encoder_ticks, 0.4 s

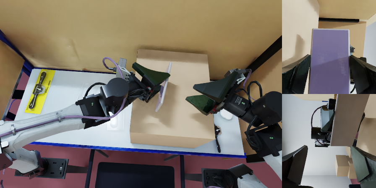R joints 22 54 47 6 -37 88, 233 -166 371, 52 86 0, 3 -2 -100, 87. L joints -60 99 78 12 -17 -89, 292 -73 320, 73 -67 -15, 6 -15 99, 76. Camera 1 -5 860, 40 0 -91, 6 -100 3
2293,2663,2587,2121,1625,3046,87,1362,3173,2938,2183,1854,1038,76

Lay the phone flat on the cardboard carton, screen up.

2118,2736,2738,1723,1449,2623,87,1358,3183,3062,2033,1876,1234,50
